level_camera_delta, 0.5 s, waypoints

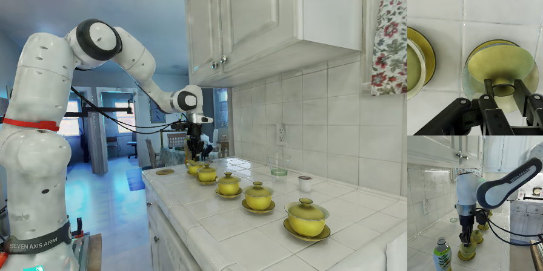R -48 192 948, -2 100 -3, -51 1 86, 28. Camera 280, 0 9 100, 100 5 0

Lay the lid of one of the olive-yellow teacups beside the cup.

R496472497512506477472
